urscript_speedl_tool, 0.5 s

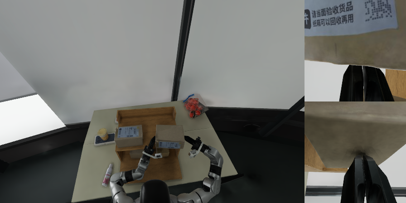R 192 728 398, -81 -2 58, -3 -100 -8, 0. L 6 742 402, 41 -39 83, -1 90 43, 0. Camera 1043, -1 71 70, 100 1 0

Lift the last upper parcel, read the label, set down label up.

speedl(in_tool([-0.012, -0.007, 0.048, 0.59, -0.04, 1.10]), a=5) # right
rq_move(255) # right
speedl(in_tool([-0.033, 0.010, -0.005, -1.13, 0.04, -0.58]), a=5) # left
rq_move(255) # left
